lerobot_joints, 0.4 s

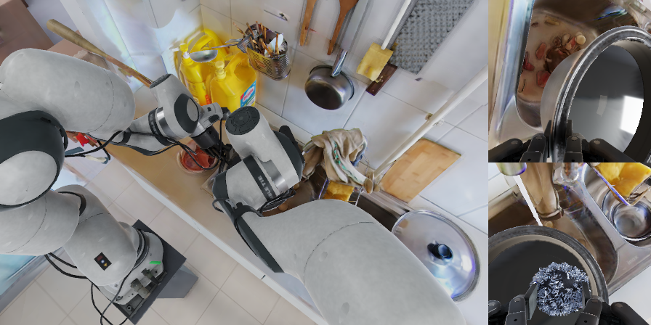R joints 23 9 27 -122 -25 127 101, 409 81 213, 22 -17 -96, -59 -81 1, 52. L joints -8 -7 13 -155 -49 140 34, 400 252 139, 9 -50 -86, 15 -85 51, 17. Camera 98 -40 958, 36 27 -89, 59 -81 0
{"right_j1.pos": 22.9, "right_j2.pos": 8.8, "right_j3.pos": 27.1, "right_j4.pos": -121.5, "right_j5.pos": -25.1, "right_j6.pos": 127.5, "right_j7.pos": 100.9, "right_grip.pos": 59, "left_j1.pos": -8.3, "left_j2.pos": -7.3, "left_j3.pos": 12.5, "left_j4.pos": -155.3, "left_j5.pos": -48.9, "left_j6.pos": 140.1, "left_j7.pos": 34.2, "left_grip.pos": 19}

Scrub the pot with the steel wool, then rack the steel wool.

{"right_j1.pos": 17.8, "right_j2.pos": -8.5, "right_j3.pos": 22.7, "right_j4.pos": -140.5, "right_j5.pos": -16.3, "right_j6.pos": 143.4, "right_j7.pos": 60.9, "right_grip.pos": 22, "left_j1.pos": -10.4, "left_j2.pos": -9.4, "left_j3.pos": 10.7, "left_j4.pos": -157.8, "left_j5.pos": -49.2, "left_j6.pos": 141.4, "left_j7.pos": 34.3, "left_grip.pos": 0}
